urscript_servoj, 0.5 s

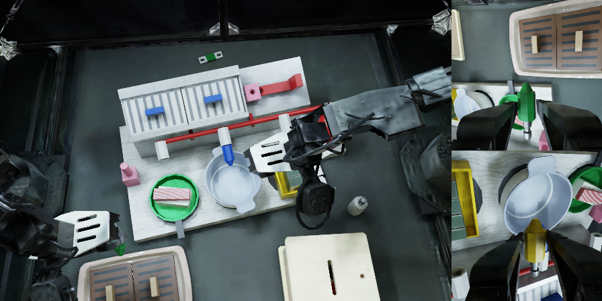R joints 5 -2 23 -9 45 -95, -15 -48 151, 7 41 -91, -31 88 37, 21. L joints -41 -21 39 18 56 37, -142 212 167, 0 -39 -92, -5 92 -39, 21. Camera -283 18 805, 42 0 -91, -5 -100 -2
servoj([0.0934, -0.0401, 0.3986, -0.1630, 0.7793, -1.6514]) # right
rq_move(169) # right
servoj([-0.7162, -0.3687, 0.6747, 0.3097, 0.9731, 0.6498]) # left
rq_move(170) # left

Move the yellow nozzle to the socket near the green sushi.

servoj([0.0448, -0.1555, 0.6518, -0.1568, 0.6462, -1.6916]) # right
rq_move(255) # right
servoj([-0.7185, -0.3427, 0.6864, 0.3162, 0.9717, 0.6456]) # left
rq_move(255) # left
